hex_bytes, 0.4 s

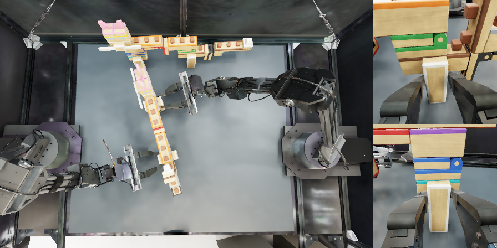R -71 771 168, -96 0 -27, -27 0 96, 31. L -79 786 -33, 95 17 27, 27 1 -96, 31. Camera 850, 2 99 11, 100 -2 0

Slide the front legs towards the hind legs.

80A79D8057F48027FFFFF8017A8804800800800FFF
